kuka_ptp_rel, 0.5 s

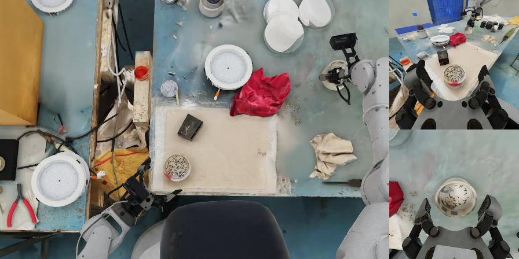R joints -11 -49 6 -35 -8 -14 53, 591 -447 38, 34 6 -94, 18 -98 0, 118. L joints 125 -69 -84 -118 90 -30 19, 272 103 123, 69 -72 -7, -72 -69 0, 111. Camera 196 24 1219, 18 0 -98, -2 -100 0

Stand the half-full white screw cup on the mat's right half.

R: PTP_REL {A1 -0.13, A2 -0.27, A3 -0.04, A4 0.47, A5 -0.04, A6 -0.20, A7 -0.17}
R: GRIP(118.2)
L: PTP_REL {A1 1.15, A2 0.33, A3 -0.83, A4 -1.64, A5 -0.74, A6 -0.25, A7 -0.64}
L: GRIP(112.2)
